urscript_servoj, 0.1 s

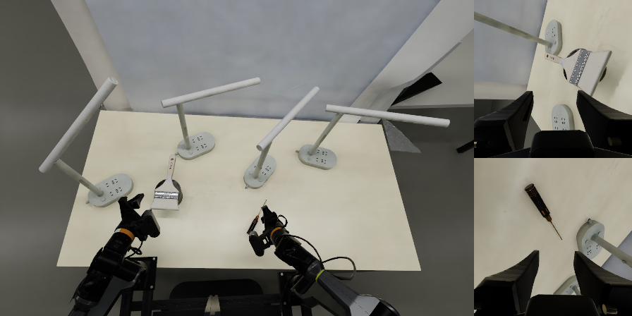R joints 43 63 -28 -29 37 -54, 204 -165 133, 50 9 -86, 72 51 47, 45. L joints -20 29 -26 14 38 51, 199 264 219, 83 -10 -55, -55 -32 -77, 59. Camera 0 9 1066, 43 -4 -90, 8 -99 8
servoj([0.7537, 1.0986, -0.4870, -0.5127, 0.6487, -0.9422]) # right
rq_move(140) # right
servoj([-0.3420, 0.5033, -0.4487, 0.2493, 0.6585, 0.8878]) # left
rq_move(103) # left

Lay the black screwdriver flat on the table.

servoj([0.8414, 1.2382, -0.5303, -0.6235, 0.7022, -0.9485]) # right
rq_move(142) # right
servoj([-0.3327, 0.5065, -0.4549, 0.2450, 0.6589, 0.8579]) # left
rq_move(102) # left
